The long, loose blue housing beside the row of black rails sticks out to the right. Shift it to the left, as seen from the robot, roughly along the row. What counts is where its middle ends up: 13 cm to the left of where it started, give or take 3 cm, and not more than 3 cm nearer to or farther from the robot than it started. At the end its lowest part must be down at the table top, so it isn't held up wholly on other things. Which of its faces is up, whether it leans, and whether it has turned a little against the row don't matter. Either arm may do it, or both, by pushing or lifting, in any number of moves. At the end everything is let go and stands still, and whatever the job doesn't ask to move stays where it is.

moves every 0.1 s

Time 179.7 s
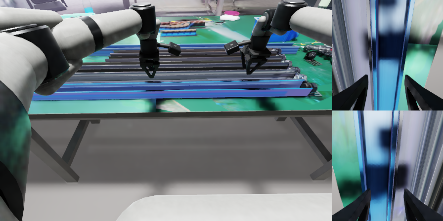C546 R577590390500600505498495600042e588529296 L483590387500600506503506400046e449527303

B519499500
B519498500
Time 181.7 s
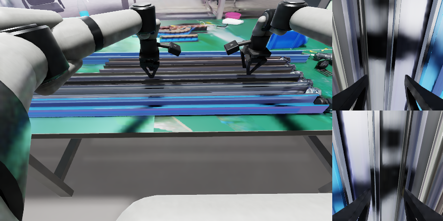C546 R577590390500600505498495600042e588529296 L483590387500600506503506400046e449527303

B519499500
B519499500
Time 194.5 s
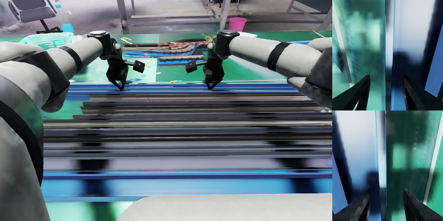C546 R544610392501600507504493600041e571539305 L449610395501600507498507400041e445537303

R498506498 L502506498
R499504498 L502503498
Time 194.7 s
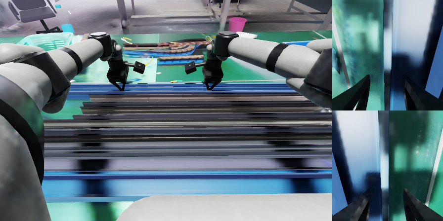C546 R543611392501600507504493600041e570540305 L450611395501600507498507400041e445538303

L501501499
hold
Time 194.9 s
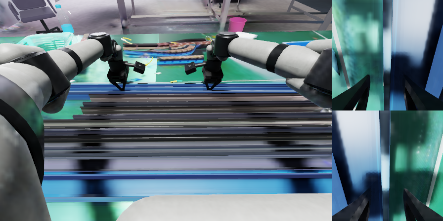C546 R543612392501600507504493600041e570540305 L450611395501600507498507400041e445538303

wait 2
R500487500 L500486500
R500472500 L500472500
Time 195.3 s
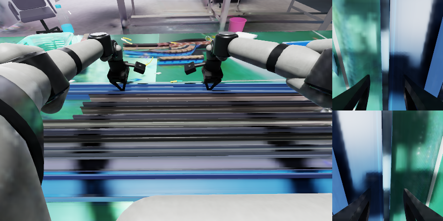C546 R543610392501600507502493600041e571539305 L450610394502600506497506400041e444537302

R501458498 L498458498
R502452496 L498452497
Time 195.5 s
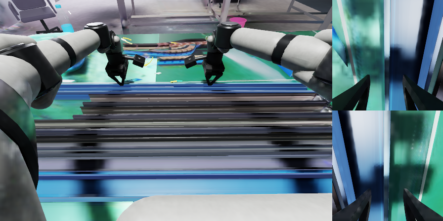C546 R542601391501600507502493600041e573535304 L451601394502600507497507400041e442533301

R502459487 L496459487
R502467478 L496466478
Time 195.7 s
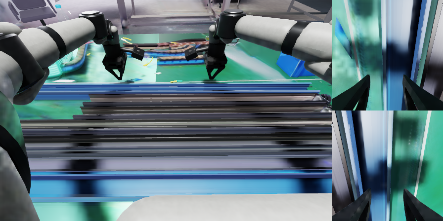C546 R542594388501600508502492600041e575530303 L451594391502600507497507400041e439528298

R503481485 L494480484
R506493496 L493491495
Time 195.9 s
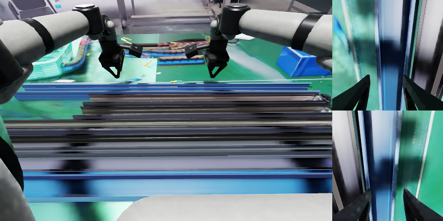C546 R542591386501600508502492600041e578528301 L450590389502600508497508400041e436525295

R504498499 L498498498
R502499498 L500499498
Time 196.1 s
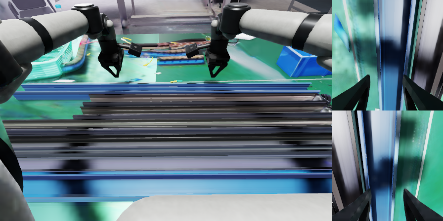C546 R542590386501600508502492600041e578528301 L450590389501600508497508400041e436525295

R502500498 L499499498
R502500498 L499500498
